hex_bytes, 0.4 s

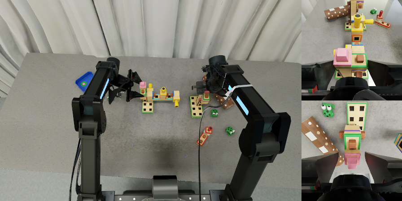R 248 760 409, -1 97 25, -100 0 -1, 53. L -58 785 433, 76 65 -2, -2 0 -100, 63. Camera 936, -2 90 43, 100 2 0

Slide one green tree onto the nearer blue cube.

8007FF8C48008008005E0800800800800800800BA4
